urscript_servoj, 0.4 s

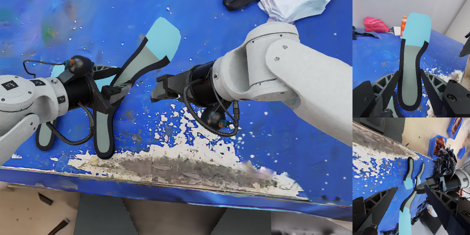R joints -31 -43 16 -109 -36 -39 45, 370 23 245, 6 62 -78, -21 78 59, 70. L joints 85 -33 -59 -106 -54 24 -15, 438 125 186, 53 -65 -55, -67 -72 19, 49. Camera 110 -10 927, 31 2 -95, 6 -100 0
servoj([-0.5361, -0.7493, 0.2826, -1.9110, -0.6204, -0.6727, 0.7883]) # right
rq_move(39) # right
servoj([1.4785, -0.5713, -1.0279, -1.8505, -0.9393, 0.4231, -0.2699]) # left
rq_move(103) # left

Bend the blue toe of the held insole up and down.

rq_move(38) # right
servoj([1.6106, -0.6293, -1.0746, -1.9020, -1.1467, 0.4229, 0.1475]) # left
rq_move(240) # left
